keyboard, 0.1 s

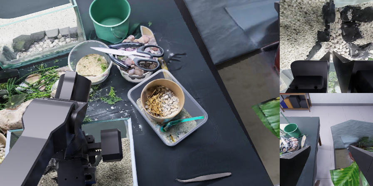R 286 437 388, -26 64 72, 94 0 34, 86. L -129 681 166, 0 100 1, -99 0 -11, 4. Camera 718, 0 91 43, 100 0 0

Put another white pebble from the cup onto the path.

L> f2 x2
